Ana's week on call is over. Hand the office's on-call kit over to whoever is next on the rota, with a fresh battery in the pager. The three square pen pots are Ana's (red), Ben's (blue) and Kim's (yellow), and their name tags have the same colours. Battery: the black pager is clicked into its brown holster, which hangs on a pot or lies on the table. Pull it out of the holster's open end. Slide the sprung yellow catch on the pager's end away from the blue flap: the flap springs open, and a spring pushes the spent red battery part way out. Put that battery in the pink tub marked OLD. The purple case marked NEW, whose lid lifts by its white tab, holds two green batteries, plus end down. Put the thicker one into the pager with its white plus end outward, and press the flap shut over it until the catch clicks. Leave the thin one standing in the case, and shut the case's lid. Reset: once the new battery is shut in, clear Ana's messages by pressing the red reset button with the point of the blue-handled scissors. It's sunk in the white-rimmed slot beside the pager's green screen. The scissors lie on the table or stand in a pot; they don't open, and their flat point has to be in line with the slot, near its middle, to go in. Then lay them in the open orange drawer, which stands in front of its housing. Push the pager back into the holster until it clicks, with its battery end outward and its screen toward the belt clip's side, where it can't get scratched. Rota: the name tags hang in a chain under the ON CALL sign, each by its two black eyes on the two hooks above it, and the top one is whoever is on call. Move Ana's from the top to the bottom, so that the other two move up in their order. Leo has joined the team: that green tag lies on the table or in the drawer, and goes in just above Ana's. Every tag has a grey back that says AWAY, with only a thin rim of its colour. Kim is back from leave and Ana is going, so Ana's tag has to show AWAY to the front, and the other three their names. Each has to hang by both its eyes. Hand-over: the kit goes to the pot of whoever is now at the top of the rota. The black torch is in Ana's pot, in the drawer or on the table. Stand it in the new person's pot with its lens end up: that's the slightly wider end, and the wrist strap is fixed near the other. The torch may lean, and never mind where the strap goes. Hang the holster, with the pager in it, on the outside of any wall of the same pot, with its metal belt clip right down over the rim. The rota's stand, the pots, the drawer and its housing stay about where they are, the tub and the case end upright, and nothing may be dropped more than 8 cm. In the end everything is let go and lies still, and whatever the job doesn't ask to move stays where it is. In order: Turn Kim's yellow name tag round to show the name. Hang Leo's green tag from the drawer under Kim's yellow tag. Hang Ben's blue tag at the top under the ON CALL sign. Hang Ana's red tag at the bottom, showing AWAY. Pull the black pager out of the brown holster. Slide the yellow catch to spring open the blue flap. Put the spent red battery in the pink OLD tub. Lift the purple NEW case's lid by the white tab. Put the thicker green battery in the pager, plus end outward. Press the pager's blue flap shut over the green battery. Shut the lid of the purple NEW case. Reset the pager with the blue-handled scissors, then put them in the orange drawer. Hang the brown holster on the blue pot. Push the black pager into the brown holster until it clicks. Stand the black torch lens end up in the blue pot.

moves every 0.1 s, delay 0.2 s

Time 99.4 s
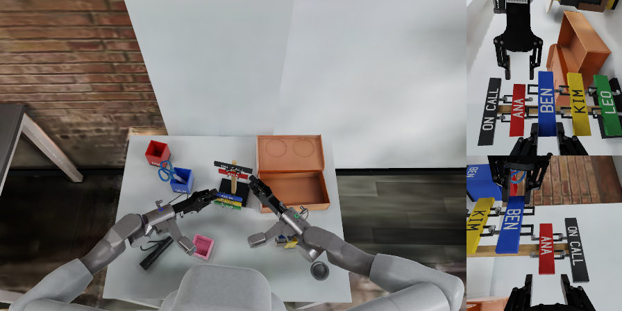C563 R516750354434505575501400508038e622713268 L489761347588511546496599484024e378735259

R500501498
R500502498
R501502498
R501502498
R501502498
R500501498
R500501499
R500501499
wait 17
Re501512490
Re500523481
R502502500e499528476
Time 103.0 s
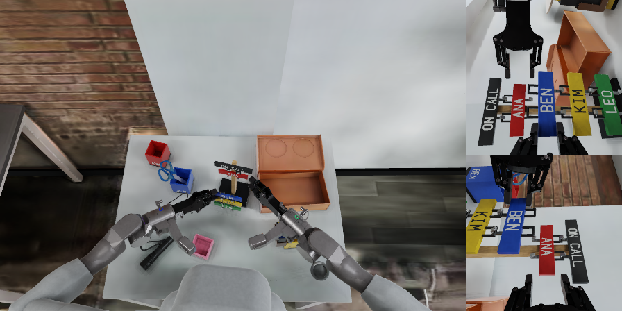C563 R515750353433506574500400507038e617736249 L489761347588511546496599484024e378735259

R502501501e481525481
R502500501
R502500502
hold
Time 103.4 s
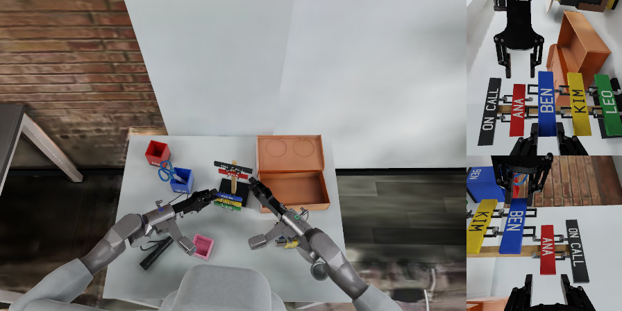C563 R516751353434505575500400508038e611744242 L489761347588511546496599484024e378735259

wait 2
R496499506
R493498509
R492496509501500501500
R494497507
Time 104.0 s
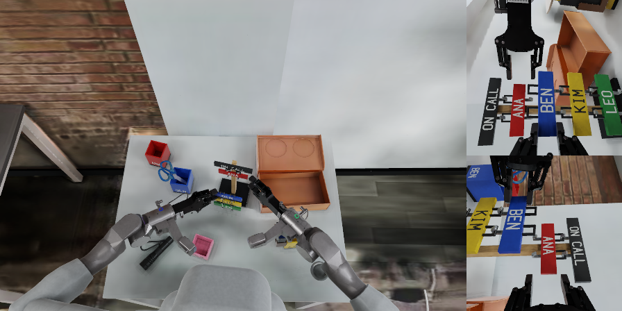C563 R514750356434505575501400508038e609747243 L489761347588511546496599484024e378735259

R495499506
R495500505
R494500505
R494500505
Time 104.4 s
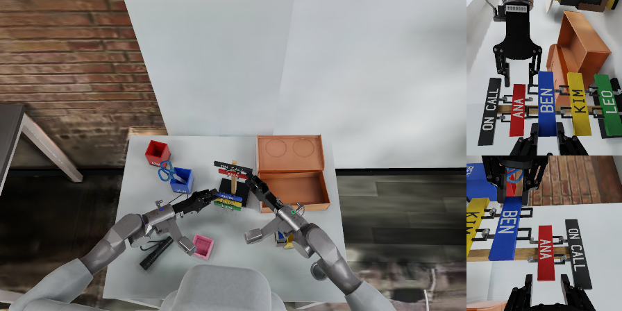C563 R513750358434505575501400507038e607749245 L489761347588511546496599484024e378735259

R495499505
R497499503
R499499502
R499500501
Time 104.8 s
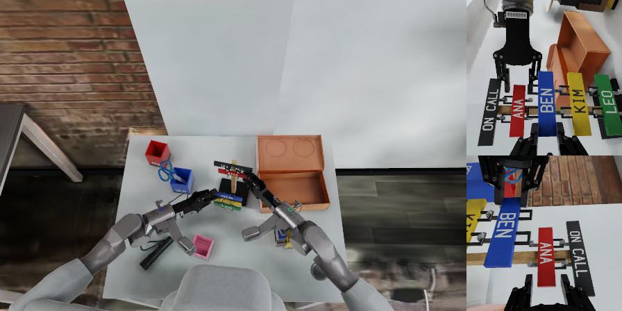C563 R511750359434505575501400507038e606750247 L489761347588511546496599484024e378735259

hold
hold
R500500500500500501463
R500500500500500501463
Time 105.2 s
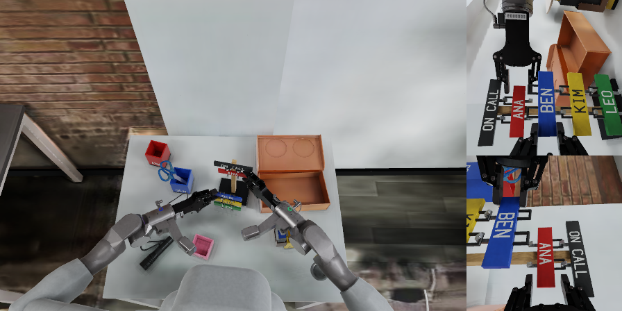C563 R511750360434505575501400507038e605751247 L489761347588511546496599484024e378735259

R500500500500500500476
R499500499500500500478
R499500499500500500478
R499500499500500500478
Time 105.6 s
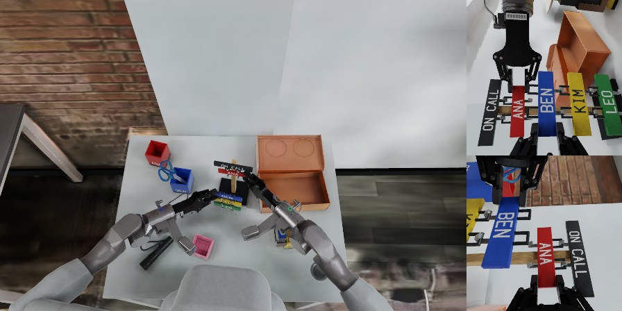C563 R511750360434504575502400507024e605751247 L489761347588511546496599484024e378735259

R500500499
R500500499
R500500500
hold
R500499499
R500497499
R500495496
R500495495
R501496488
R502496483
R504492480502497501490 L500499501
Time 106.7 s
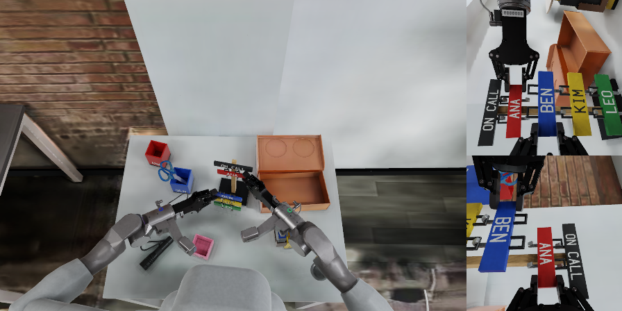C563 R511748357434504575502400507024e607749245 L489761347588511546496599484024e378735259

R507489479504494501490 L500498502
R513486480508489499490 L501492505499500500490
R516484480511484498490 L503487509
R519491484512485493490 L504483510500499500490
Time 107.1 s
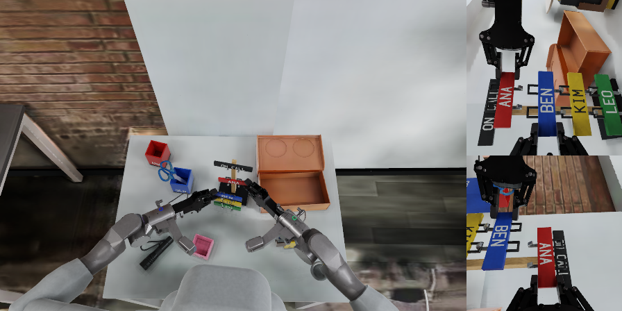C563 R512743348427498568503400501024e613742242 L489760348588512546495598482024e378735259

R519496485512486489490 L505483510
R517502484512486488490 L505483510500499499490
R516506484512486487490 L505484510500498499490
R514510484510485487490 L504484510
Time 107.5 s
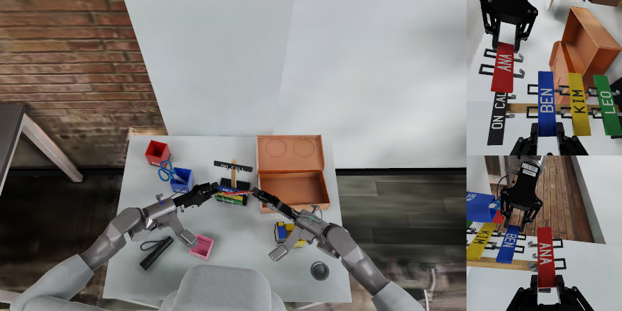C563 R519741339411498546491402480024e621730243 L491754352587513548496598481024e379735262

R512510484510484488490 L505484509500499500490
R510510486509485490490 L504484510
R508510486508486492490 L504485508500499500490
R506507491506490496490 L503489506
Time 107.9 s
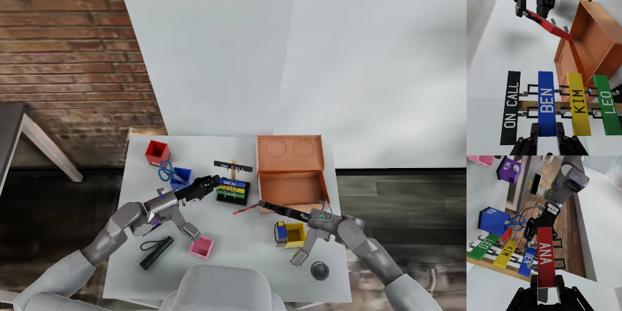C563 R522745332404508527483408466024e623725245 L492750355586513549496598480024e380736263

R504504495503494498490 L503492504
R501501498501497499490 L502495502
L501497502
hold
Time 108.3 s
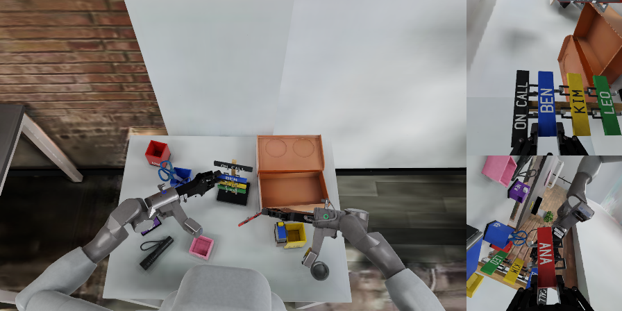C563 R524748329402511517482411459024e622726247 L493747357586514549496598480024e380736265

hold
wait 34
L500502502497499500490
L501504505494499500490
L502504506496500500490
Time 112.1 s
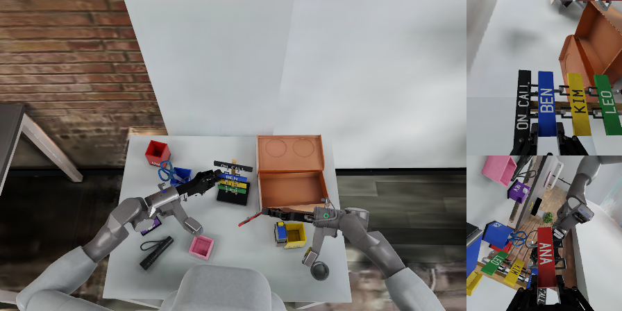C563 R524747329402511517483411459024e622726248 L493747358585514550496598478024e381736266

L501503506
L501505503
L501506502
L501506501
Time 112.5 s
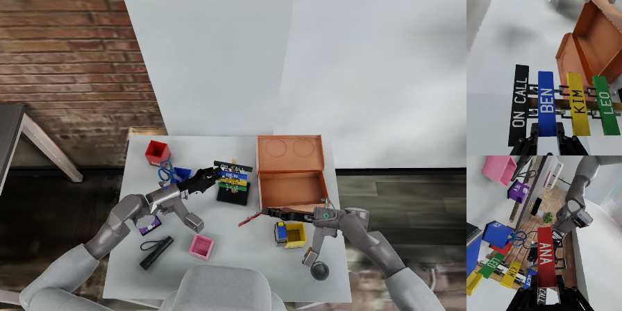C563 R524747329402511517483411459024e622726248 L493748360585516550496597475024e382737267

L501505501
L501504500
L502503499
L502502498
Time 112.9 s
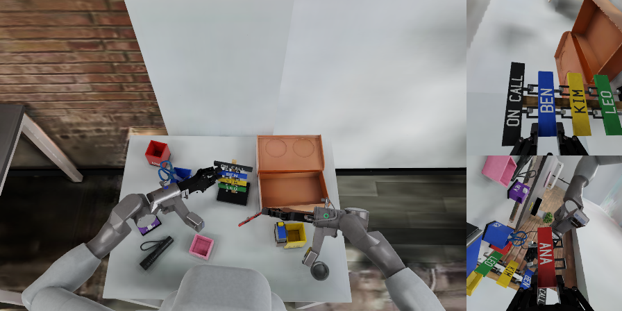C563 R524747329402511517483411459024e622726248 L493750361585516550496597475024e382738267

L501501498
L501501498
L501501498
L501501498
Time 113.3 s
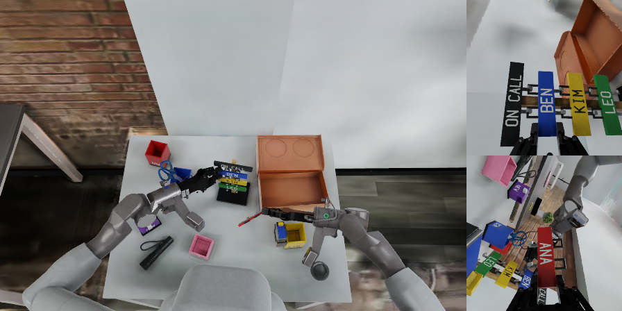C563 R524747329402511517483411459024e622726248 L493750361585516550496597475024e382738268

L501501498
L501501498
L501501498
L500501498
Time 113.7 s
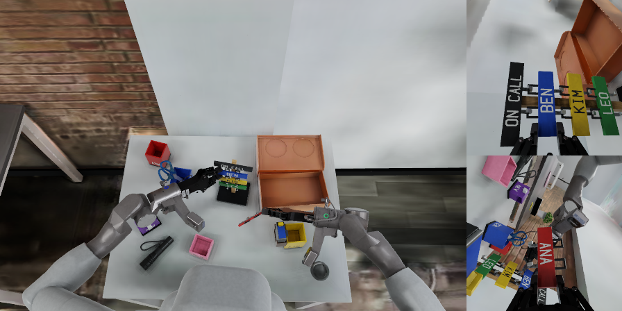C563 R524747329402511517483411459024e622726248 L493750361585516550496597475024e382738268

hold
hold
hold
hold
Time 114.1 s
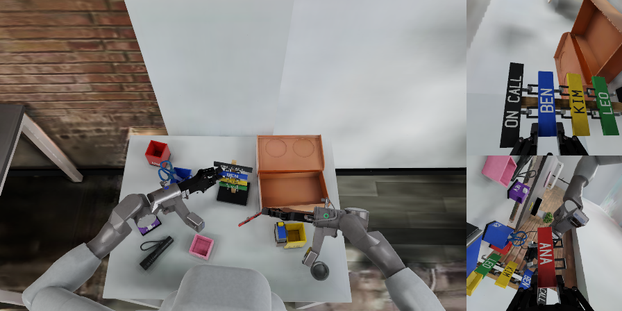C563 R524747329402511517483411459024e622726248 L493750361585516549496597475024e382738267

hold
hold
hold
hold
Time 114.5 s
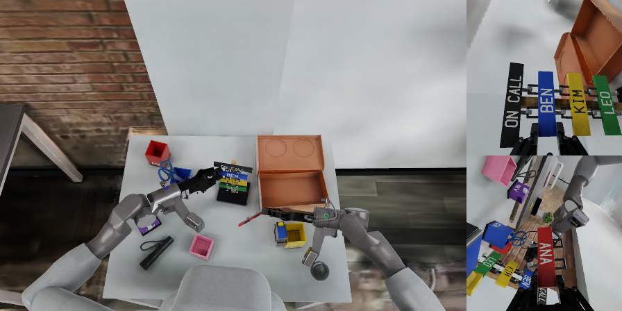C563 R524747329402511517483411459024e622726248 L493750361585516549496597475024e382738267

hold
hold
hold
hold
hold
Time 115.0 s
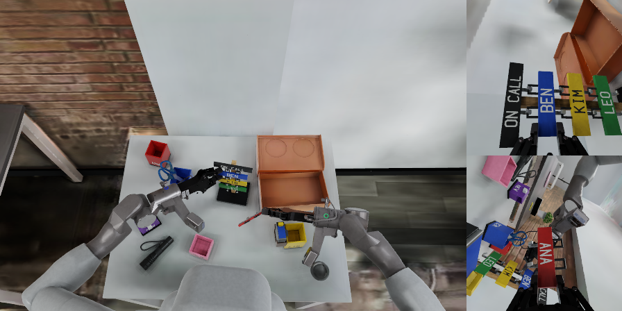C563 R524747329402511517483411459024e622726248 L493750361585516549496597475024e382738267

hold
hold
hold
hold
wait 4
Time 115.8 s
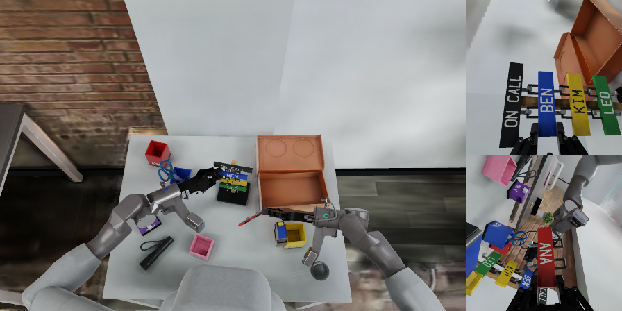C563 R524747329402511517483411459024e622726248 L493750361585516549496597475024e382738267

L500500500500500500515
L500500500500500500515
L500500500500500500512
hold
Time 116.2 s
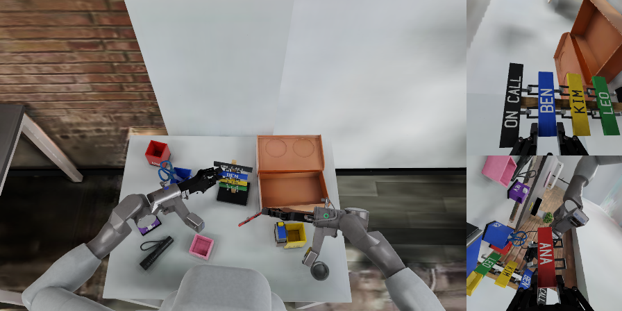C563 R524747329402511517483411459024e622726248 L493751360586516549496597475035e382738267

hold
hold
hold
hold
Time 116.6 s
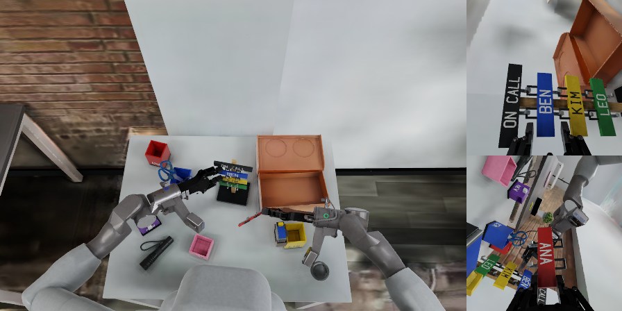C563 R524747329402511517483411459024e622726248 L493751360586516549496597475037e382738267

hold
hold
hold
hold
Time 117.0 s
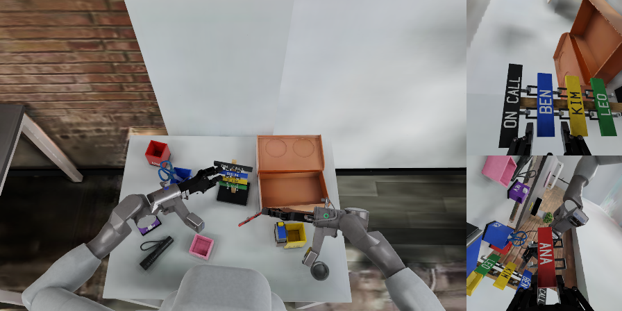C563 R524747329402511517483411459024e622726248 L493750360586516549496597475037e382738267

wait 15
R491498496503497498490 L495499497
R482496492507493497490 L490498494
R470492489511489495490 L480498489497500501500
R463489488514487493490 L474498485493500502500
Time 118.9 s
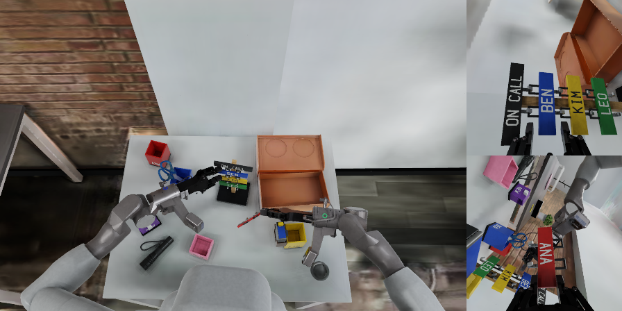C563 R519747327402515511482414452024e620729251 L490749359585516549497597474037e379734265

R459487489516487492490 L462499477480499505500
R459489490516487492490 L455500470468498507500
R459490491516486492490 L453501465467498509500
R458491492516486493490e481505543 L456502462468498508500
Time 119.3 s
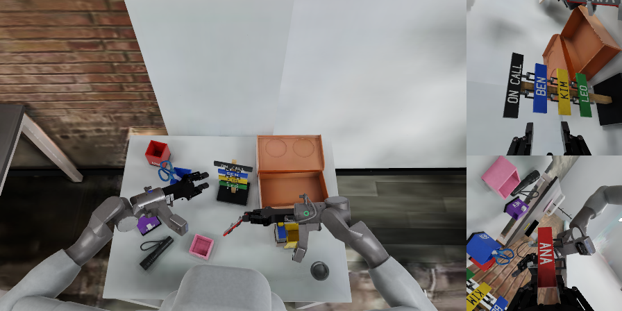C563 R506745322403525499482427435024e615735260 L477750351584533543494585447037e373721258

R458492493515487495490e481500544 L459506459467496507500
R458496494515487494490 L461508457467495507500
R458498495513487495490 L466511454466495505500
R458497495512487497490 L469512453465494503500
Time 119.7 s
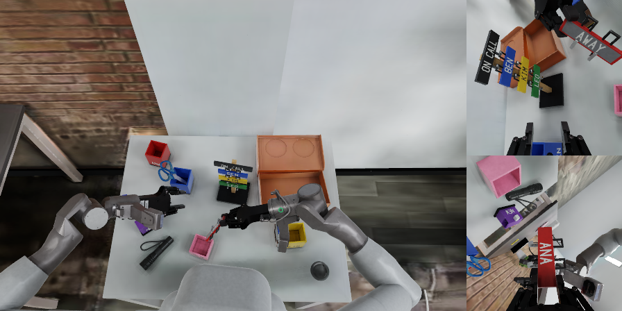C563 R490744320408536488489444418024e607737276 L461752333578557524491548412037e367701249

R458500495512488498490e474489539 L475514457465492501500
R458501496511488499490e474486537 L480515462465490499500
R463504497509489499490 L489513473468490496500
R466503497508490500490 L495511482472489494500
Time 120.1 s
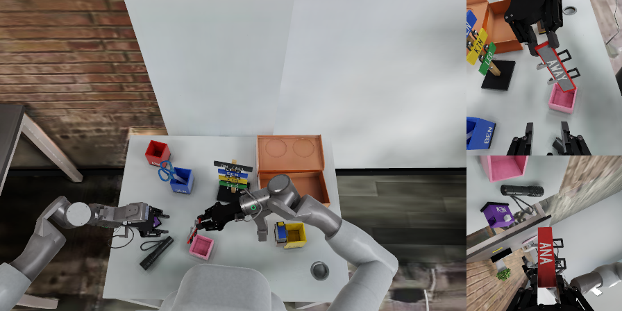C563 R473745318412542478503459409024e596736291 L452756315577564500502498400037e367690244

R475503498505493500490 L500508491480491495500
R483502499503495500490 L501506496487495497500
R493501500 L502502499494498497500
R498500500
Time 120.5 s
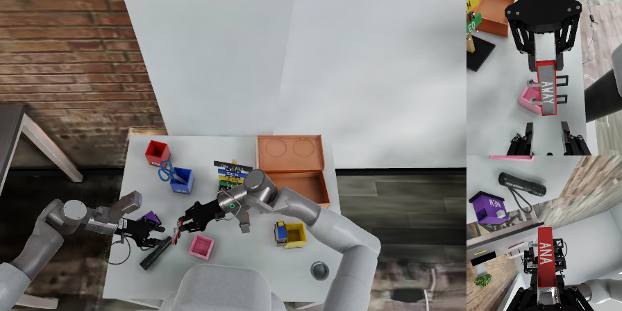C563 R462746317414544472513466407024e587734299 L451759311582557491513468406037e367691245

hold
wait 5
L505504499502498499500
L509507497503496498500
L506506495502497499500
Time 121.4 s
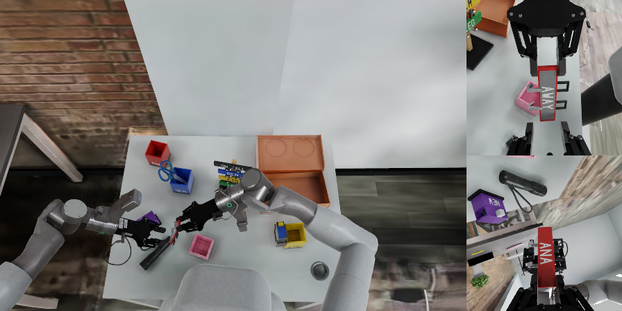C563 R462746317415544472513466407024e586733300 L452760311583555494515468406037e367691245

L505505496
L506505498501499500500
L507505498
L505503498
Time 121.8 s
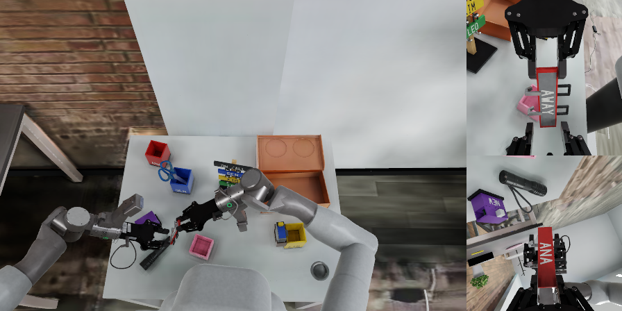C563 R462746317415544472513466407024e586733300 L454761310584554497517470406037e367690244

L505503499
L506504500
L507504499
L505502499
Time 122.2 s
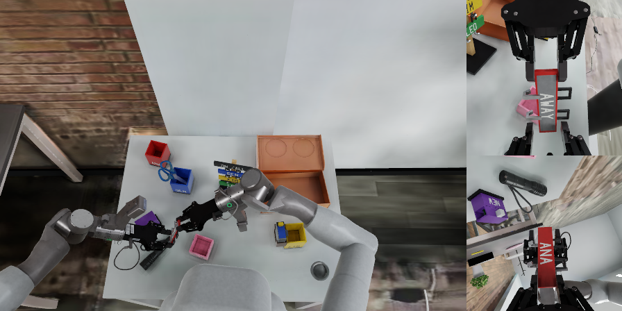C563 R462746317415544472513466407024e586733300 L457763310584554497517470406037e367691245

L502501499
hold
hold
hold
